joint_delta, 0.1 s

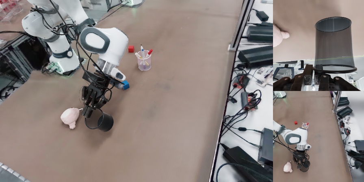R joints -11 16 -9 -125 -64 124 -50, 462 -353 154, -19 -75 -64, 97 -23 -2, 3. Camera 902 -625 751, -36 57 -74, 90 43 -11

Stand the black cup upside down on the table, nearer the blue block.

R455419510454651593347497
